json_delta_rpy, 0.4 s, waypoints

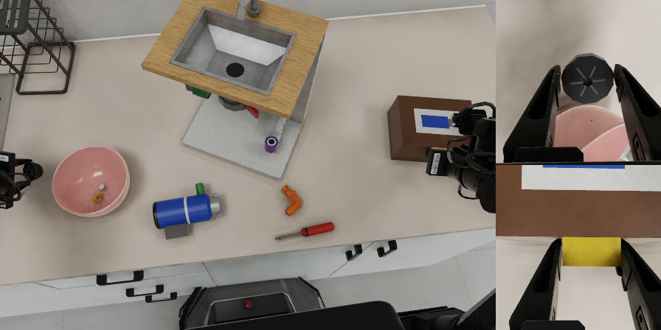R 338 -419 65, 64 -14 -76, -21 -98 0, 40. L 415 420 66, 54 -18 -82, 78 -26 57, 38. Camera 54 20 763, 41 -6 -91, -14 -99 0

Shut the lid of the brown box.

{"right": {"position": {"x": 0.0, "y": 0.0, "z": -0.4}, "rotation": {"roll": 0.2, "pitch": -0.1, "yaw": -0.3}, "grip": 0.35}, "left": {"position": {"x": 0.1, "y": -0.1, "z": -0.1}, "grip": 0.26}}
